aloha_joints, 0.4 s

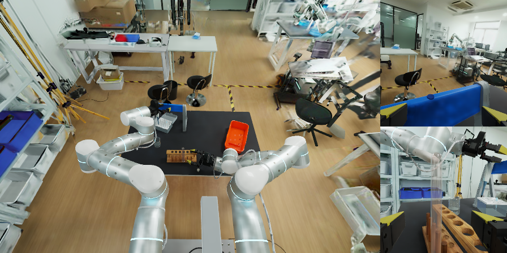R joints -86 58 -46 133 80 61 -113, 570 38 120, 28 96 1, 96 -28 0, 85. L joints 86 68 24 108 1 89 1, 929 239 278, 69 -64 -34, -63 -76 16, 85. Camera -80 48 1269, 63 -1 -77, 1 -100 2
[1.503, 1.191, 0.416, 1.878, 0.012, 1.553, 0.021, 1.00, -1.498, 1.018, -0.796, 2.325, 1.399, 1.059, -1.976, 1.00]

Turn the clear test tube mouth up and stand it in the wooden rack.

[1.503, 1.191, 0.416, 1.878, 0.012, 1.553, 0.021, 1.00, -1.471, 0.997, -0.785, 2.315, 1.447, 1.083, -2.011, 0.53]
